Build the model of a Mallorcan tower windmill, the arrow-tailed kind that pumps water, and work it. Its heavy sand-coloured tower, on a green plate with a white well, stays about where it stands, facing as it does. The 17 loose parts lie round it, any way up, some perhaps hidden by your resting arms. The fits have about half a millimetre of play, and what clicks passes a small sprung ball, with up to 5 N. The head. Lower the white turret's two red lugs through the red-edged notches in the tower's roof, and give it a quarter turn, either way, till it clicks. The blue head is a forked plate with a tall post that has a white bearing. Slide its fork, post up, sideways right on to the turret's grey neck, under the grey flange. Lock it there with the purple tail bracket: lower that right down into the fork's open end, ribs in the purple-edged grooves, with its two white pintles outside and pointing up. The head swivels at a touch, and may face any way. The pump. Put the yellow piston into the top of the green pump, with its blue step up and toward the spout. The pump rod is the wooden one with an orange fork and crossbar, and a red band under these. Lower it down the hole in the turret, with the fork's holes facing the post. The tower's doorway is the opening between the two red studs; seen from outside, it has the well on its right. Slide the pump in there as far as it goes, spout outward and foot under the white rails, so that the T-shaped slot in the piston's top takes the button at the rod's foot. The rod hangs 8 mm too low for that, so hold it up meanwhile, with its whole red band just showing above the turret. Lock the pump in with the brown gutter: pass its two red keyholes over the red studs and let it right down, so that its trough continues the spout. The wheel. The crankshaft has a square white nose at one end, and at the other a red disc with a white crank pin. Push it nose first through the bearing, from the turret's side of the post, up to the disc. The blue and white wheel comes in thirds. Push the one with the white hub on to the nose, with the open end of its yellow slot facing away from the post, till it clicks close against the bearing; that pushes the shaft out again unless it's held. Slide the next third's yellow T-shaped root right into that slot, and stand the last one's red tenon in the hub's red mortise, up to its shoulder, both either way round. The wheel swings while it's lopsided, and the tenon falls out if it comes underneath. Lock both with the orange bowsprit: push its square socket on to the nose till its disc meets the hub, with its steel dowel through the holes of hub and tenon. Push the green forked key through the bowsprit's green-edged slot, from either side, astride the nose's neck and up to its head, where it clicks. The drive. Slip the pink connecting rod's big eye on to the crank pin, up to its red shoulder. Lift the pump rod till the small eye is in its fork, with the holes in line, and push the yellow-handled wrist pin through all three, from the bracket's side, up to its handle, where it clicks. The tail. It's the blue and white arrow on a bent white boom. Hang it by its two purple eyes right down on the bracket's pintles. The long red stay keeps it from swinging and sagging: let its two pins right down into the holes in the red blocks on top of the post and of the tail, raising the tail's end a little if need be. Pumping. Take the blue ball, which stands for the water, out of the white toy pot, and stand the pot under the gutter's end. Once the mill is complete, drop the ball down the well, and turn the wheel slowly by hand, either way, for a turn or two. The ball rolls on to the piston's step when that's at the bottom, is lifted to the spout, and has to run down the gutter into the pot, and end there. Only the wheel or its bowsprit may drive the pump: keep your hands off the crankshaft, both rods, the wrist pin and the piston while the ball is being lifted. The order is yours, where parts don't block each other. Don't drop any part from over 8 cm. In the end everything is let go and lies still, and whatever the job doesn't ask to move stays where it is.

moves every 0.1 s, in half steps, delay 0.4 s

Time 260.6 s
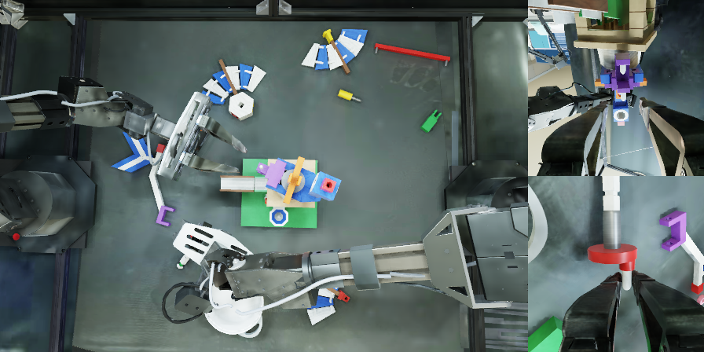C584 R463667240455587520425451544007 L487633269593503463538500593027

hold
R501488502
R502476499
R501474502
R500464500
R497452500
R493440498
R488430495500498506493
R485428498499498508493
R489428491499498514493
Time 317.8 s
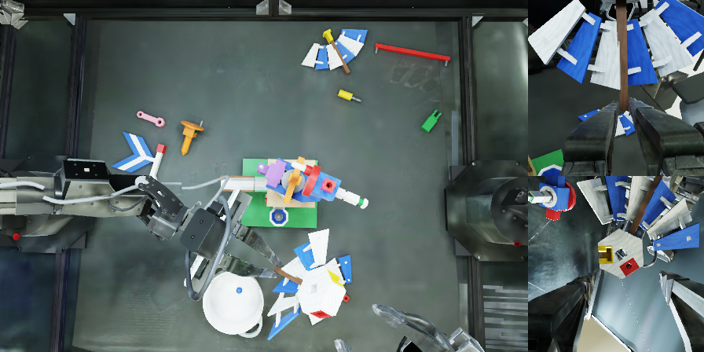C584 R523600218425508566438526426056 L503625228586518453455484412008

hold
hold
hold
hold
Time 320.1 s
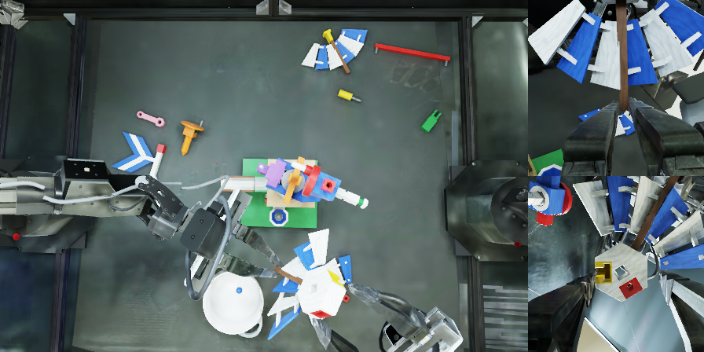C584 R516601224425508566439531427056 L503625228586518453455484412008

R497490508
R497490508
R496490511
R495490512
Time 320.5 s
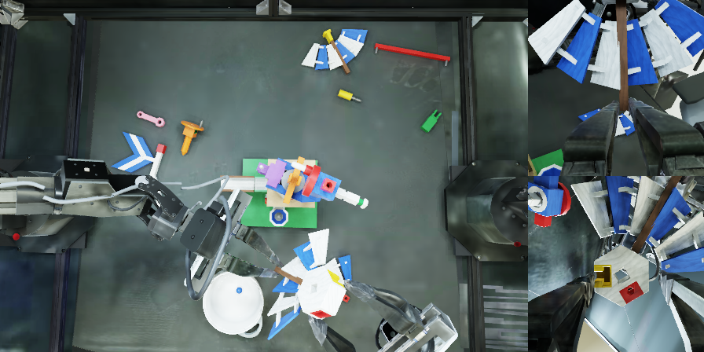C584 R515602225425508566439531427056 L503625228586518453455484412008

R495488512
R496488511
R498488510
R499488508
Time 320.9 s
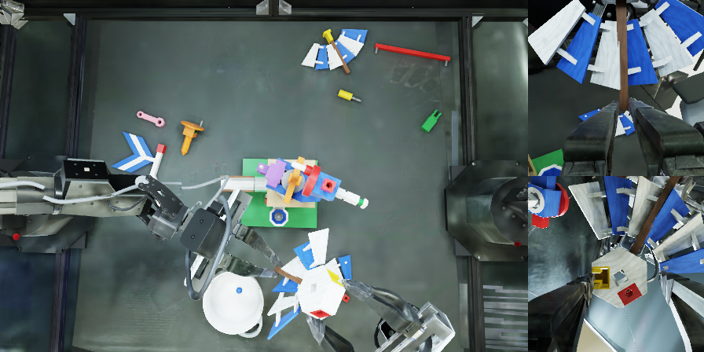C584 R515602225425508566439531427056 L503625228586518453455484412008

R499488508
R499488508
R499488508
R501490507
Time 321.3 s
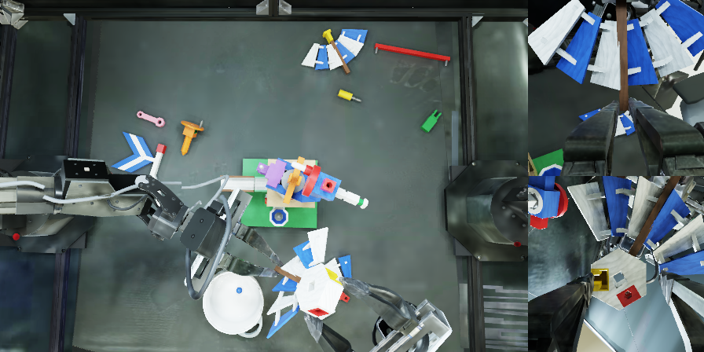C584 R514602226425508565439531427056 L503625229586518453455484412008

R500492506
R501494504
hold
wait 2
R499504496
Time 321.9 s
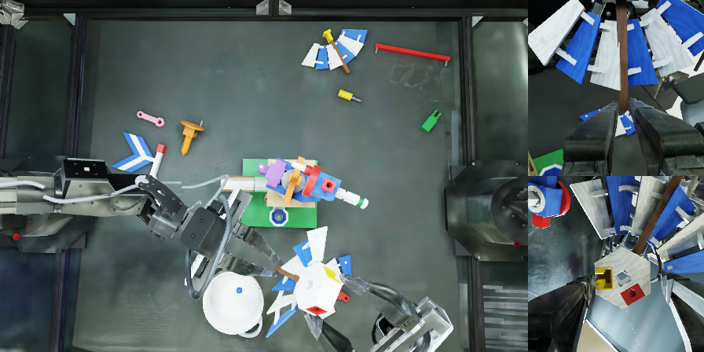C584 R514601227425508566439530427056 L503625229586518453455484412008

R500502494
R500504494
R500504494
R500502494
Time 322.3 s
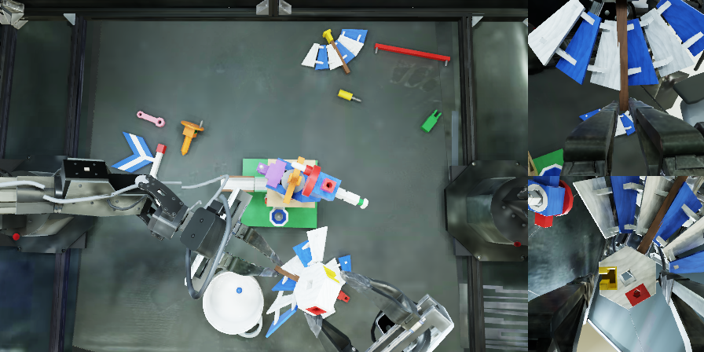C584 R514600228426508566438529427056 L503625229586518453455484412008

R500502494
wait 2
R499502498499502498460
R499500498500500500460
R500502500500500500460
R499502498500500500460
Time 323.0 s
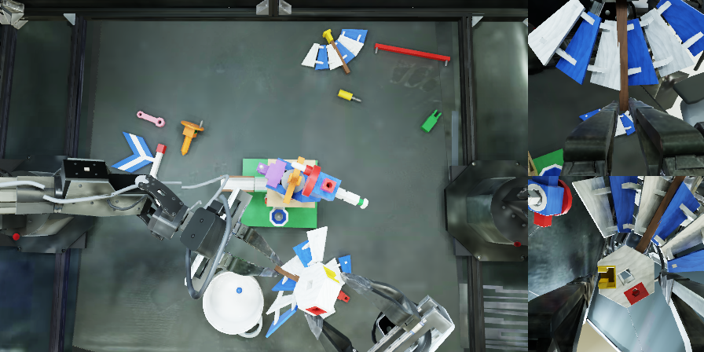C584 R514600227425508566438529427056 L503625229586518453455484412008

R500502500500500500460
hold
hold
hold
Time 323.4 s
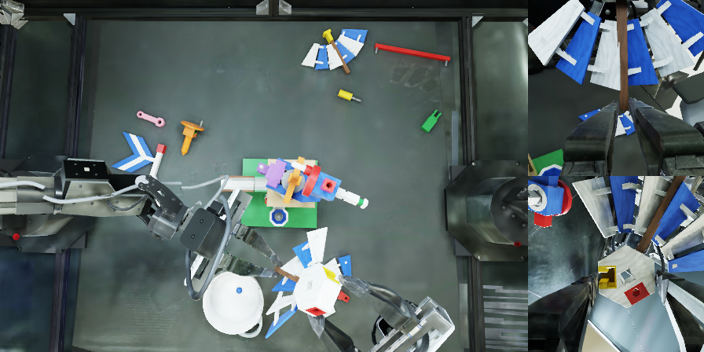C584 R514600227426508566438529427049 L503625228586518453455484412008

hold
R499502498502500499514
R500502500500500500512
R500502500500500500510
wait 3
